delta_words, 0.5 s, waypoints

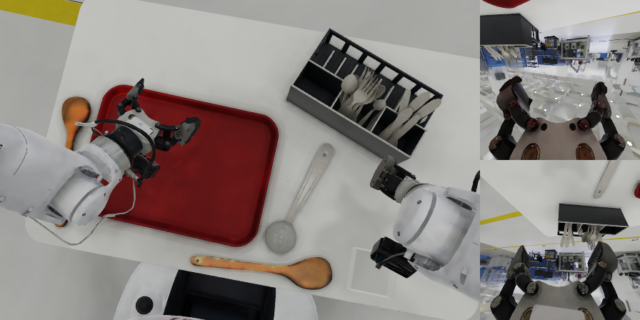R 293 767 86, 20 92 32, -88 3 47, 119. L -127 806 247, 57 41 72, -79 2 62, 119. Camera 998, 0 99 17, 100 0 0

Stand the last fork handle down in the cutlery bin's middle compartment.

R near 1 open 1 L left 8 down 1 away 1 tipaway 0 open 1
